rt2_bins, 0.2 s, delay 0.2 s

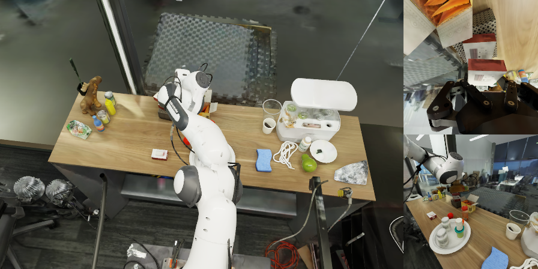R 839 291 137, 29 57 -76, -89 46 0, 65. Camera 5 -3 1198, 52 7 -85, 14 -99 0

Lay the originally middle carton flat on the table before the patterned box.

0 110 129 126 128 128 127 53
